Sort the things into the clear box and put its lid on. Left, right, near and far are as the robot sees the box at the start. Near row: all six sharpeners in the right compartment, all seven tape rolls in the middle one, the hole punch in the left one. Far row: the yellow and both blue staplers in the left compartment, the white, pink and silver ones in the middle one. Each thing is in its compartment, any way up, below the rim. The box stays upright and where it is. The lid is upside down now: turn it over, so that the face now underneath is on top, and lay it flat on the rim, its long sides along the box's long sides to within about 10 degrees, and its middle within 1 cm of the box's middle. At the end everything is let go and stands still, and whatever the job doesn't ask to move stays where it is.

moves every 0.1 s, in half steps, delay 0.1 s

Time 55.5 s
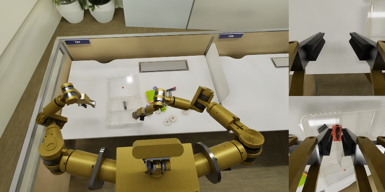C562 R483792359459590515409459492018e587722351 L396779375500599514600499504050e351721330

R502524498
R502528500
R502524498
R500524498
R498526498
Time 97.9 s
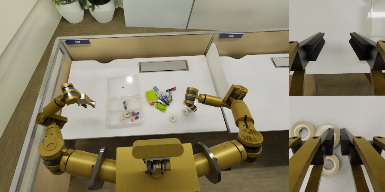C562 R605810386533590528566500425011e641723358 L396778375500599514600499504051e351721330

R498416506
R498418506
R498418506
R496416508e495442520
R496416508e493436520
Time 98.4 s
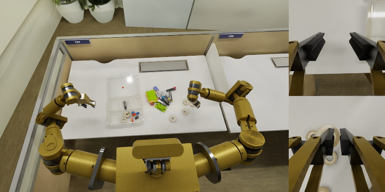C562 R605787385533590528566499425011e640713362 L396778375500599514600499504051e351721330

R498414508
R496450508
R496486506
hold
hold
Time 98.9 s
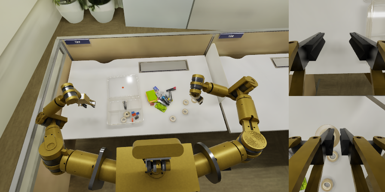C562 R606776387533590529565500424011e639705365 L396778375500599514600499504051e351721330

R496502500500498500490e498500500
R486504501498494500490e494502502
R474508505496490502490e488504501
R460512504494484504490e484506501
R446514505494480504490e478508503
R432518504492476504490e470508502
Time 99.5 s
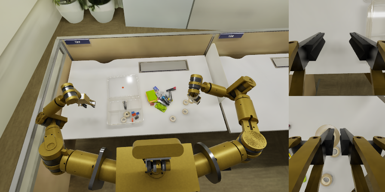C562 R599778387529591529573498432011e636706365 L396778375500599514600499504051e351721330

R422520504492470506490e466510502
R412522503492466508490e464514500
R404524503490464505490e458514500
R396524500492462506490e450514499
R386522496494458508490e450514497
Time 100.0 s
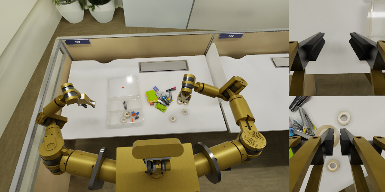C562 R573784389514595528592498462011e625709365 L396778375500599514600499504051e351721330

R382522493494454508490e448516495
R378520491494454508490e444516493
R375518487496452508490e442516491
R373518485498452508490e443516487
R373516481500452508490e441514485
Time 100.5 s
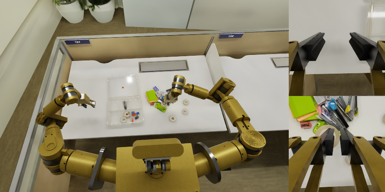C562 R543789388496596526600503503011e612712363 L396778375500599514600499504051e351721330

R373514477502450508490e441514483
R375512475504450508490e441514481
R377510471504452506490e441512479
R384508467506452506490e441510477
R386504465508454508490e447512475
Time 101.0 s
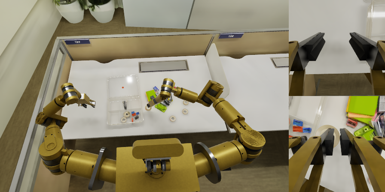C562 R507792382476594523584508554011e596716358 L396778375500599514600499504051e351721330

R392504464508456506490e449510473
R398504462510458507490e449508473
R404502463512460507490e455508473
R414500463512462505490e457506474
R420498463510466505490e459504474
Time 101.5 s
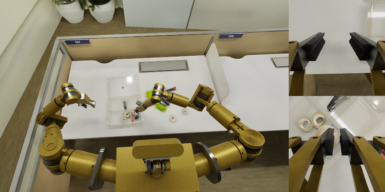C562 R480793374462590521555504583011e584718351 L396778375500599514600499504051e351721330

R428498466510470505490e465504476
R438498466510474505490e471504478
R446498469508476504490e475502481
R455498475508480504490e479502483
R467498480506486502490e483502487
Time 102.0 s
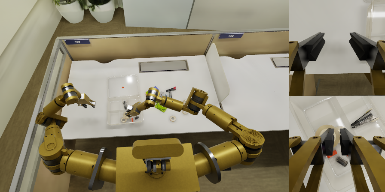C562 R464792366453587518533498594011e576719346 L396778375500599514600499504051e351721330

R477500485504488500490e487500489
R484500491502494502490e492500494
R494498496e498500498
hold
hold
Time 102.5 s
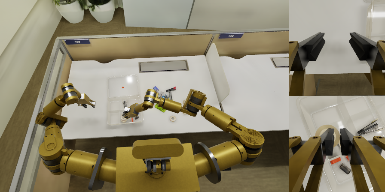C562 R461792364451586518528496596011e574719344 L396778375500599514600499504051e351721330

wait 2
R500512500
R502524498
R502528496
R500528498500500498490
R498528498
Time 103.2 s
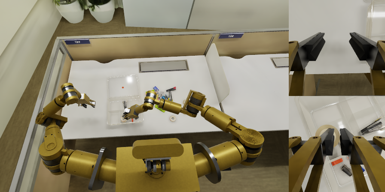C562 R461796364451586518528496596011e574721343 L396778375500599514600499504051e351721330

R498526498
R496526496
R494528498
R494526496
R498514496500498500514
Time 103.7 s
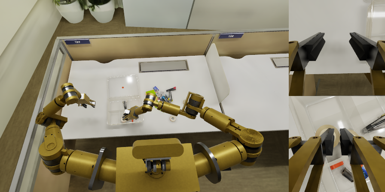C562 R460804364452586518529496596011e573723341 L396778375500599514600499504051e351721330

R500504496500498500508
R500500500500500500506
hold
hold
hold
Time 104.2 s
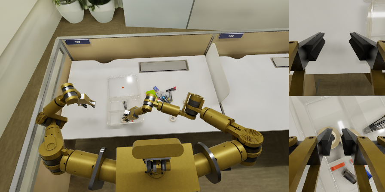C562 R460804364452586518528496596018e573723341 L396778375500599514600499504051e351721330

R500468500
R500438500
R498424504
R498422504
R498422506502500500505
R498422504502500500505
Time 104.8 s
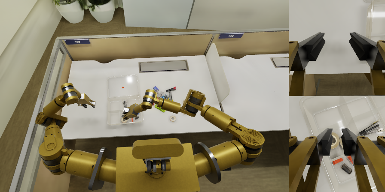C562 R460789363452586517527496596019e573717343 L396778375500599514600499504051e351721330

R496452504
R496484504
hold
hold
R506504502e506502504
R525512513498496498500e519510513
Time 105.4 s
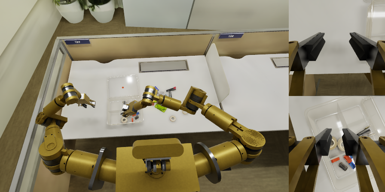C562 R460780364452586518527495596021e574713346 L396778375500599514600499504051e351721330

R551524527496492496500e541518524
R576536540496488494500e562526536
R601544550496484494500e584530543
R623548549494482494500e604534544
R645552550496480492500e618536539
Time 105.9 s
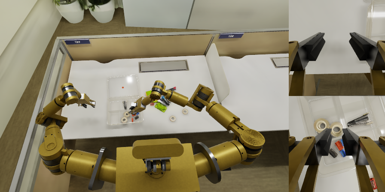C562 R477788371454588509514497599021e587718352 L396778375500599514600499504051e351721330

R660550545496478494500e632534534
R670546534496476496500e645528524
R683540522496474496500e652522513
R686534509498472496500e652512501
R683526496498472498500e651504489
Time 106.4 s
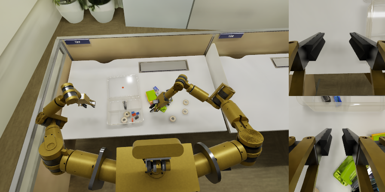C562 R524799377457590493483500599021e625725358 L396778375500599514600499504051e351721330

R677516486500472498500e643494480
R666508477500476498500e632488471
R648502470500476498500e618482469
R626498467500478500500e598478467
R602494470500484500500e580478468
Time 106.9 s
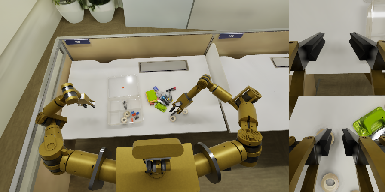C562 R563800368460590481456499590021e656723353 L396778375500599514600499504051e351721330

R575496476500490498500e557482475
R545498487500494500500e531490486
R518498495e512496495
R506500498
hold
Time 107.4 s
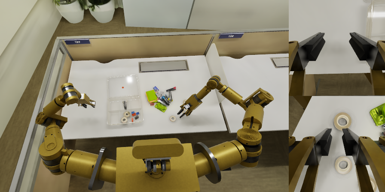C562 R573799365461590479452499587021e666721349 L396778375500599514600499504051e351721330

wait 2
R490506495
R480512491
R479514487
R487508489
R487508489
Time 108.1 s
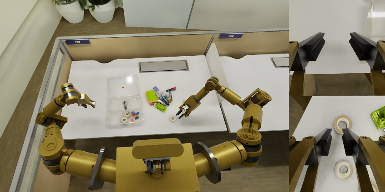C562 R570801363461590479452499587021e665722349 L396778375500599514600499504051e351721330

R481512489
R479514487
R486508491
R486508491
R483514489
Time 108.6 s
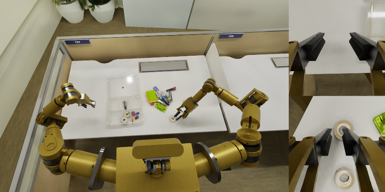C562 R566804361461590479452499588021e662724349 L396778375500599514600499504051e351721330

R481518487
R489522489
R494526494
R496528496
R498516496
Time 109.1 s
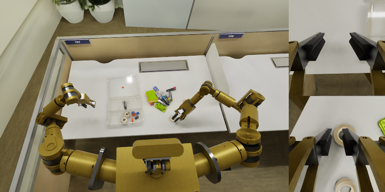C562 R563810359461590479452499587021e660727349 L396778375500599514600499504051e351721330

R500506496
R500502500500500498478
R500500500500500498478
R498498500500500500489
R500500500500500500490
